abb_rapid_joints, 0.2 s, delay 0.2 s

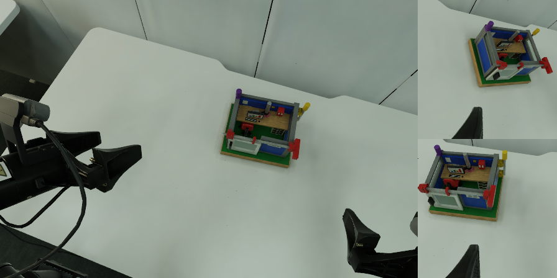R joints 13 55 -51 1 40 0, 285 -228 333, 73 24 -64, 27 -96 -5, 99. L joints -14 51 -49 -21 38 -8, 264 187 359, 71 -42 -56, -15 -87 46, 99. Camera 164 -1 733, 38 13 -92, 31 -95 0
T_ROB_R: MoveAbsJ [13.4,54.5,-50.9,1.2,39.9,-0.4], vmax, fine, tool0;
T_ROB_R: g_MoveTo 98.8;
T_ROB_L: MoveAbsJ [-14.4,50.6,-48.7,-21.3,38.5,-7.6], vmax, fine, tool0;
T_ROB_L: g_MoveTo 98.8;

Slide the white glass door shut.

Stop;
